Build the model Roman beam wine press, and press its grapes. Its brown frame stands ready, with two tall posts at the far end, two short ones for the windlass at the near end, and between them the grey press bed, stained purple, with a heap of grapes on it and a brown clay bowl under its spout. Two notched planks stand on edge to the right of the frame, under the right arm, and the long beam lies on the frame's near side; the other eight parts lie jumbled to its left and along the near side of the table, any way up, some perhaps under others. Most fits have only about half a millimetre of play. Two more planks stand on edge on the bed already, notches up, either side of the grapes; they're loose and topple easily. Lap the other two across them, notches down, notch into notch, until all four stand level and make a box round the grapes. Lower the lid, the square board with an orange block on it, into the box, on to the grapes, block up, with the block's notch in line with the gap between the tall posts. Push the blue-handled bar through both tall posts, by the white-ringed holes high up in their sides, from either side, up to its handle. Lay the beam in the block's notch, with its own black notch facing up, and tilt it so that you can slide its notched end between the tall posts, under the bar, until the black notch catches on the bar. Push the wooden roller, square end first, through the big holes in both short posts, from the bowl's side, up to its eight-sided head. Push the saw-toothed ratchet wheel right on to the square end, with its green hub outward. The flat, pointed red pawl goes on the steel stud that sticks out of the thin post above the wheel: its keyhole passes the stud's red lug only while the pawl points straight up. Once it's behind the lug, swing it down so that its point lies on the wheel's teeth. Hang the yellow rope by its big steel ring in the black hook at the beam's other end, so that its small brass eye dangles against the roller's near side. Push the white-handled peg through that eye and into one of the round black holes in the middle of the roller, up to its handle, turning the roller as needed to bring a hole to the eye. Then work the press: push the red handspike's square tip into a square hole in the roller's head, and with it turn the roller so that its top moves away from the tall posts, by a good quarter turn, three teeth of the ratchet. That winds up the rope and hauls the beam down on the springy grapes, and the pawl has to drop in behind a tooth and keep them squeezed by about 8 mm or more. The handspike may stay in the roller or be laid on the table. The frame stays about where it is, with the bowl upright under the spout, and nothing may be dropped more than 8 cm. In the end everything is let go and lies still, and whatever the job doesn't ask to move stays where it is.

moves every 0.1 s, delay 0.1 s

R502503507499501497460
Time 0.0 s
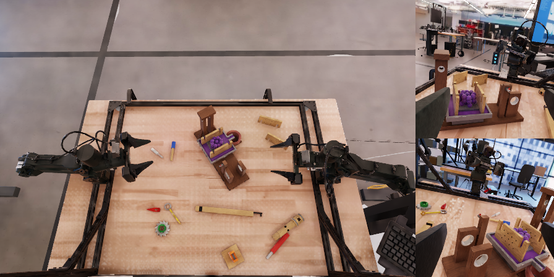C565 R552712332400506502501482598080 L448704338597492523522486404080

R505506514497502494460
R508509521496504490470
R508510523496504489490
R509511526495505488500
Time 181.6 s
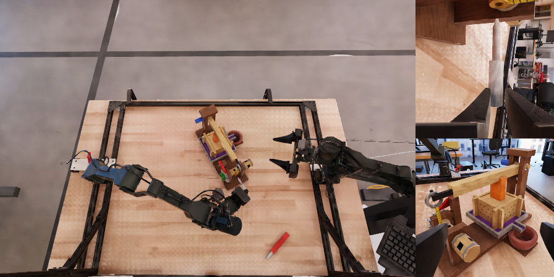C565 R555717343406522524525505597078 L534742310566537565532407521011

hold
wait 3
L499500502500500499490
L499500503501500497490
L499499504501500496490
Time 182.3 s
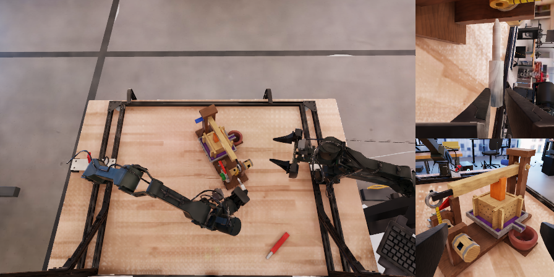C565 R555717343405522524525505597078 L534743311567536565530407521011

L499499504502500497490
L498499504502500497490
L498500504
L499500503
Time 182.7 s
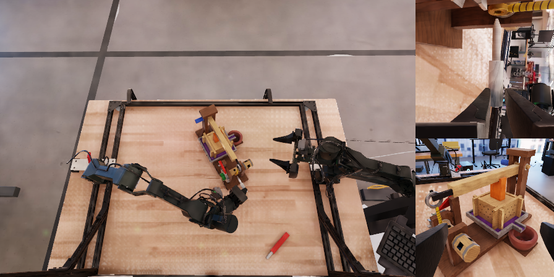C565 R555717343405522524525505597078 L534742312568532566526405519011

L498500503
L498501504
L498500504
L498500504
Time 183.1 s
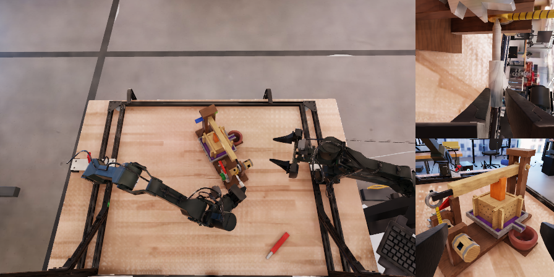C565 R555717343405522524525505597078 L533742314568532566526405519011

L498500503
L498500503
L498500503
L498500503
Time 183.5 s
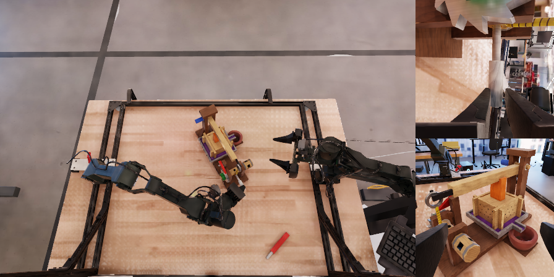C565 R555717343405522524525505597078 L532742315568532566526405519011

L498500504
L498501504
L498500504
L497500505
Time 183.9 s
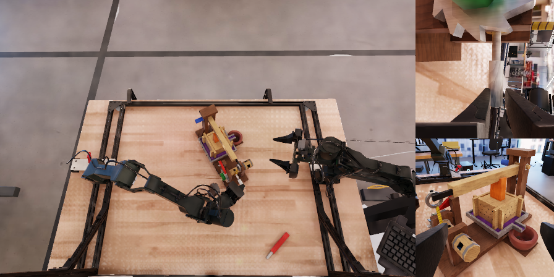C565 R555717343405522524525505597078 L531742316569532565526405519011

L497501504
L497502505
L497502506
L497502506
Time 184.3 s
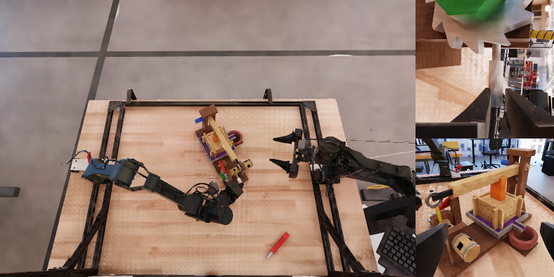C565 R555717343405522524525505597078 L530742318568532566526405519011

L499500503
L499500503
L497502505
L497501505
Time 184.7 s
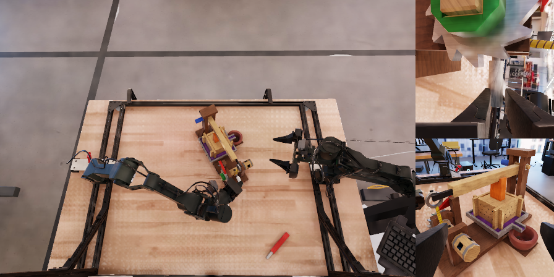C565 R555717343405522524525505597078 L530742319568532566526405519011

L498500503
L498501505
L498502505
L498502505
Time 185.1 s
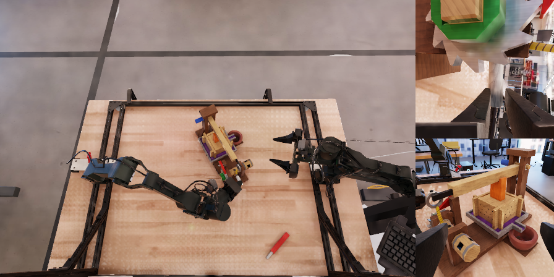C565 R555717343405522524525505597078 L530742319570532564525405520011

L500500500500500500490
hold
hold
hold
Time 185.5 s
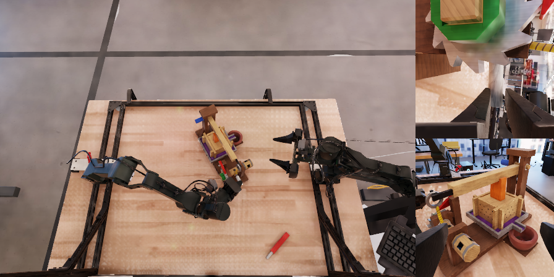C565 R555717343405522524525505597078 L530742319570532564526405520011

L500500501501498500490
L500501501502497500490
L499501502502497500490
L498500503
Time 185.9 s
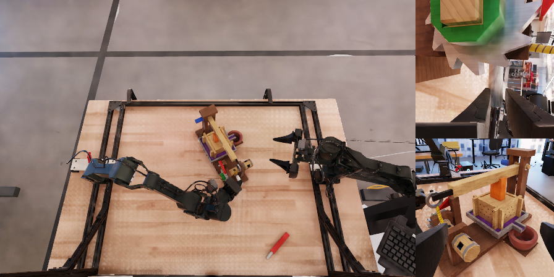C565 R555717343405522524525505597078 L529742320568531567525405518011

L499500503
L498500503
L498501502
L498500501
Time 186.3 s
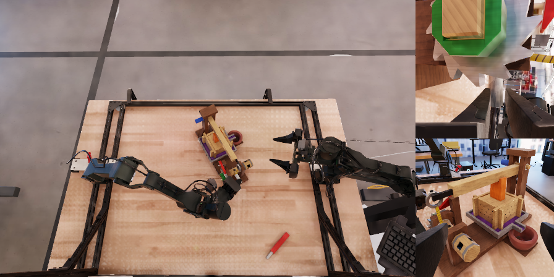C565 R555717343405522524525505597078 L529742321568531567524405519011

hold
hold
hold
hold
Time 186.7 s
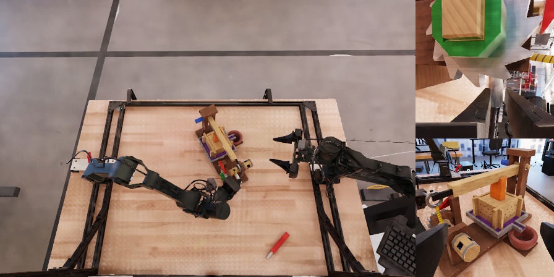C565 R555717343405522524525505597078 L529742321568531567525405519011

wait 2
L500501501501500501514
L500500500501500501514
L499500501501500500512
L501501498
L501500498
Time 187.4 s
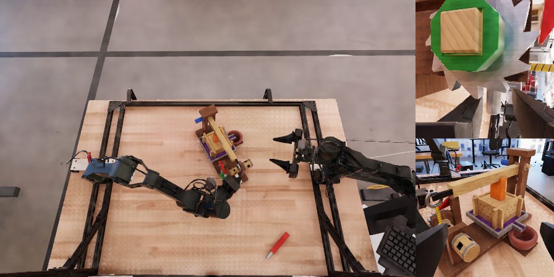C565 R555717343405522524525505597078 L528742322567530568525405518024

hold
hold
hold
hold
hold
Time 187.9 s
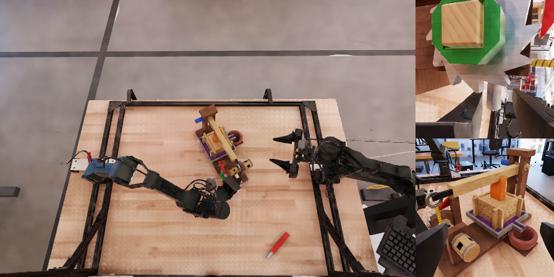C565 R555717343405522524525505597078 L528742322568530567525405517024

hold
R502504489501496497470 L493498494
R505509479502492493470 L487496489
R508513469503488489481 L481489483502501501540
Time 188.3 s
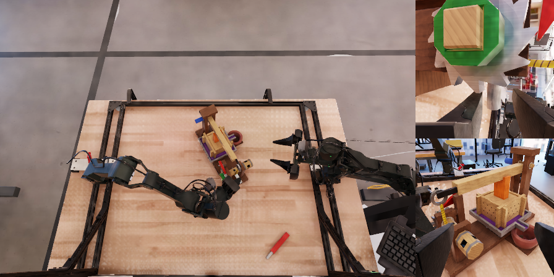C565 R556718339405526519520503598052 L526741320568530567525405517024

R509515465504486488500 L478485483504502502540
R509515464504485488500 L474479489511507506540
R509514465503486488500 L472473496517510509523
R509515464503486487500 L467472505523513511511
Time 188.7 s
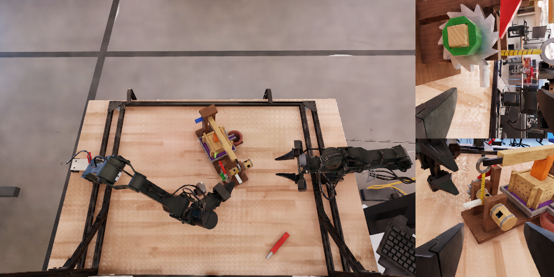C565 R560724324409542501500496600049 L516733315571526565533406501076

R510516462504486487500 L462474509526515512500
R512518456504483485500 L457478515529517513500
R514521450505480483500 L455479518530518514500
R515522447505479481500 L453480519530517513500
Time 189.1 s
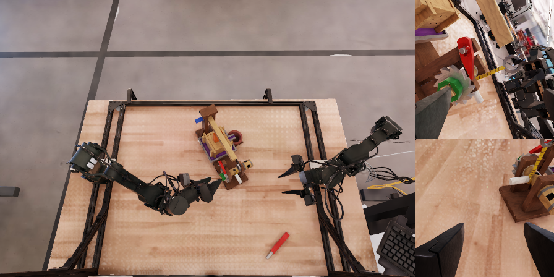C565 R565732307422560484475493597049 L500722320582516555544421458078

R514522448505480482500 L454480519530517513500
R513521450504481482500 L458482517528516512500
R514521450504480482500 L461484516526515512500
R513518456503482485500 L465486514523513510500
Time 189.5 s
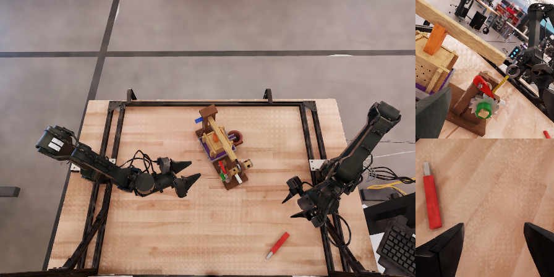C565 R571741287447580471448496585049 L483714327591513540541451423078

R511515461503485487500 L468488513521512510500
R508512472503489490500 L470490513519511509500
R506508479502492493500 L470494514518511508500
R503504490501496497500 L471500518516509507500
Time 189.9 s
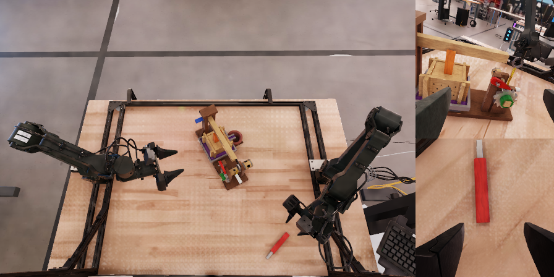C565 R574746275465588467434502575049 L470710333595515529532479408078

R501501496 L472502519515509507500
L478503515512507506500
L484502511509506504500
L492501506505503502500
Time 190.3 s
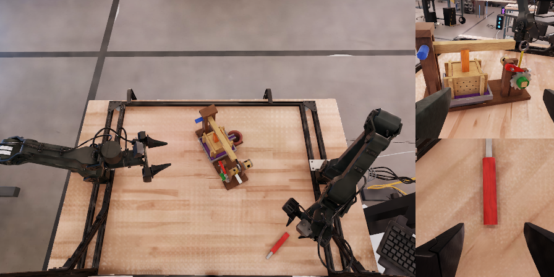C565 R575746274466588467433503575049 L461710339596518522523497403078

L497501502
hold
hold
hold
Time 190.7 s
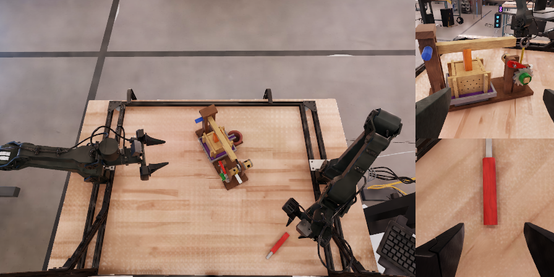C565 R575746274466588467433503575049 L461711339596519520521498402078

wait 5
R496508497500500500493
R492516493500500500493
R490523491
R489525489
R491521491
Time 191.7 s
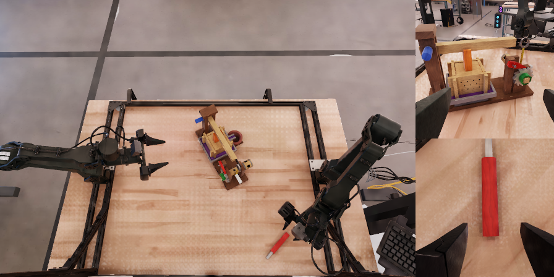C565 R571755271466588467434502575043 L461711339596519520521498402078

R493516493
R496512496
R496509497
R499505498
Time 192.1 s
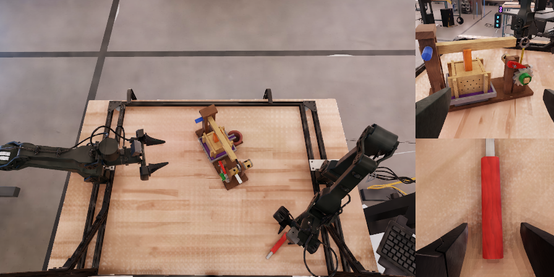C565 R569760269466588467434502575043 L461711339596519521521498402078

hold
R500499500500499500465
R499499500500500500465
R500500500500500500477
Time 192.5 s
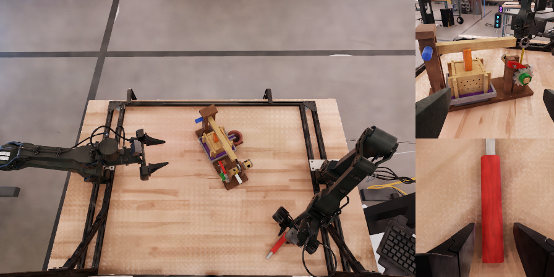C565 R569760269466588467433502574018 L461711339596519521521498402078

R500500500499500500490
R501500500500500500490
R500500500500500500490
hold
